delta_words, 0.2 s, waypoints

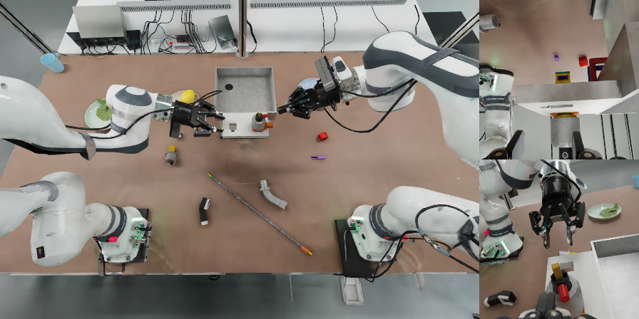R 136 572 391, -88 46 -10, -3 16 99, 0. L -72 640 382, 91 41 -5, 7 -4 100, 44. Camera 937, -1 94 35, 100 1 0

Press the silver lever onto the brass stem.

R right 6 down 8 near 8 tipnear 2 ccw 1 tipleft 5 L left 32 down 17 away 7 tipaway 1 tipleft 5 close 1
